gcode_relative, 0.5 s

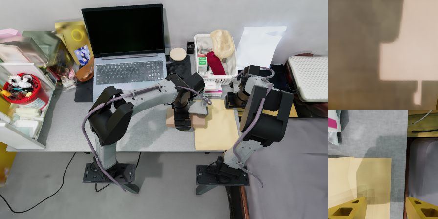R 314 -315 28, 17 1 -98, 0 -100 -1, 39. L 224 -81 84, -1 -19 -98, -100 1 1, 80. Camera -139 -17 857, 46 3 -89, 2 -100 -2

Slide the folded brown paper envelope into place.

T1 G91 G1 X-23.0 Y-28.3 Z58.9 A-2.6 B-0.7 C-0.2 S39.8
T2 G91 G1 X3.9 Y-27.2 Z1.7 A0.0 B0.0 C0.1 S69.6
